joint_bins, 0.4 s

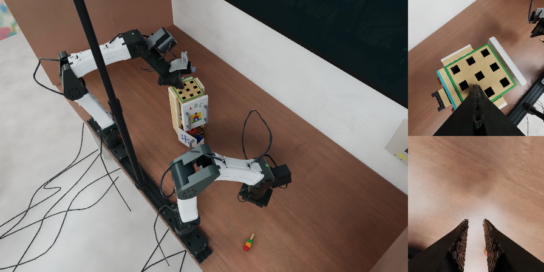R joints -23 91 54 -49 -6 -47, 257 -340 65, 10 6 -99, 40 -91 -1, 25. L joints -16 77 83 -65 15 23, 294 117 286, 41 -39 -82, -70 -72 -1, 0. Camera -168 -549 1070, 38 44 -81, 76 -65 0

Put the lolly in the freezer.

110 138 140 104 154 121 74 129 129 129 127 129 130 0
